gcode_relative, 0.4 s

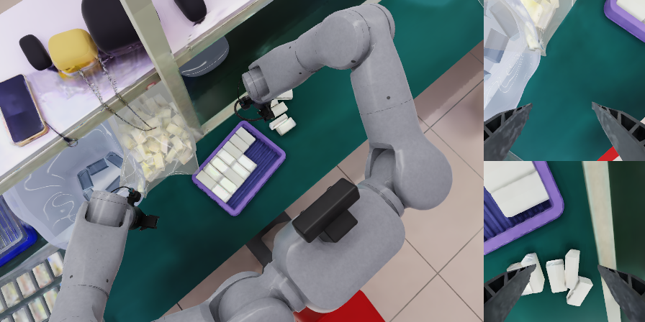R 413 -215 77, 7 -13 -99, 96 -27 11, 82. L 348 333 132, 0 0 -100, -77 -63 0, 81. Camera 120 124 1089, 18 -15 -97, -64 -77 0

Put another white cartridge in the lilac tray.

T1 G91 G1 X-3.7 Y-105.3 Z-21.1 A6.7 B3.5 C-17.9 S82.6
T2 G91 G1 X0.0 Y0.0 Z0.0 A0.0 B0.0 C0.0 S82.3
